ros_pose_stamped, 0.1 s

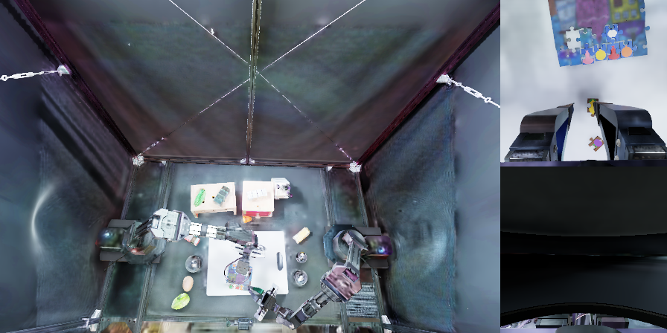R -189 -23 20, 53 78 -34, -83 56 -1, 0. L -46 -16 37, -16 -1 -99, 25 97 -4, 21. Camera -205 19 1252, 44 -2 -90, 2 -100 4
right_pose: {position: {x: -0.1889, y: -0.0230, z: 0.0202}, orientation: {x: -0.388, y: 0.722, z: 0.266, w: 0.507}}
right_gripper: {position: 0.0000}
left_pose: {position: {x: -0.0462, y: -0.0156, z: 0.0368}, orientation: {x: -0.125, y: -0.989, z: 0.013, w: 0.078}}
left_gripper: {position: 0.0208}

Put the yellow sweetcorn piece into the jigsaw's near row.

right_pose: {position: {x: -0.1877, y: -0.0256, z: 0.0158}, orientation: {x: -0.389, y: 0.726, z: 0.261, w: 0.504}}
left_pose: {position: {x: -0.0417, y: -0.0127, z: 0.0292}, orientation: {x: -0.125, y: -0.989, z: 0.005, w: 0.079}}
left_gripper: {position: 0.0218}
